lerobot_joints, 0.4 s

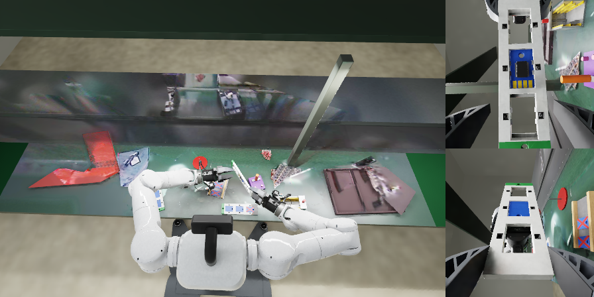R joints -28 -15 -37 -98 140 6 59, 337 -169 196, 55 83 -1, -1 -1 -100, 62. L joints 13 -68 50 -66 20 -20 62, 445 -63 197, 15 -99 0, 0 0 -100, 79. Camera -96 -41 1377, 51 2 -86, 3 -100 -1
{"right_j1.pos": -27.8, "right_j2.pos": -15.3, "right_j3.pos": -36.5, "right_j4.pos": -97.7, "right_j5.pos": 139.7, "right_j6.pos": 6.1, "right_j7.pos": 58.8, "right_grip.pos": 69, "left_j1.pos": 12.8, "left_j2.pos": -67.8, "left_j3.pos": 50.3, "left_j4.pos": -66.4, "left_j5.pos": 19.8, "left_j6.pos": -20.4, "left_j7.pos": 61.6, "left_grip.pos": 88}

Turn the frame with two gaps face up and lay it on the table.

{"right_j1.pos": -27.8, "right_j2.pos": -15.3, "right_j3.pos": -36.5, "right_j4.pos": -97.7, "right_j5.pos": 139.7, "right_j6.pos": 6.1, "right_j7.pos": 58.9, "right_grip.pos": 53, "left_j1.pos": 14.4, "left_j2.pos": -71.1, "left_j3.pos": 48.7, "left_j4.pos": -63.4, "left_j5.pos": 17.3, "left_j6.pos": -21.0, "left_j7.pos": 60.0, "left_grip.pos": 89}
